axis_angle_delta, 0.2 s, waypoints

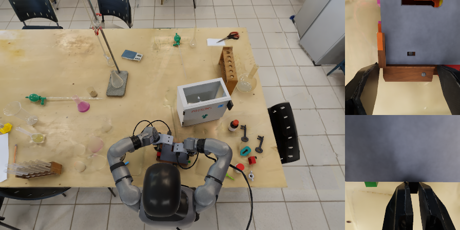R 239 -119 35, 0 -10 -100, 99 -15 1, 10. L 288 50 41, -5 -25 -97, -99 15 1, 62. Camera -12 -25 1024, 44 1 -90, 0 -100 -1

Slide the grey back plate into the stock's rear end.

right position: 0.4 1.2 0.3; rotation: 0.87 -0.22 0.43 2.7; gripper: 0.0
left position: 0.0 0.8 2.8; rotation: -0.60 -0.03 0.80 1.1; gripper: 6.2
